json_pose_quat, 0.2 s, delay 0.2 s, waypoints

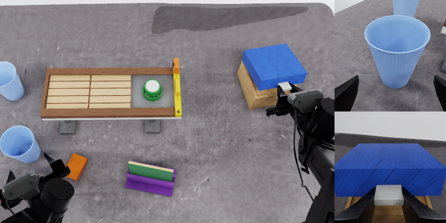R 430 -400 127, 94 14 -32, 15 -99 0, 30. L 251 294 79, 82 44 -38, 47 -88 0, 87. Camera -13 -14 928, 43 -6 -90, -6 -100 4
{"right": {"position": [0.430, -0.400, 0.127], "rotation": [0.046, -0.810, -0.061, -0.581], "gripper": 0.030}, "left": {"position": [0.251, 0.294, 0.079], "rotation": [0.137, -0.806, -0.200, -0.540], "gripper": 0.087}}

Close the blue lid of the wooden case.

{"right": {"position": [0.419, -0.402, 0.089], "rotation": [0.045, -0.784, -0.059, -0.616], "gripper": 0.027}, "left": {"position": [0.252, 0.293, 0.080], "rotation": [0.137, -0.806, -0.195, -0.542], "gripper": 0.088}}
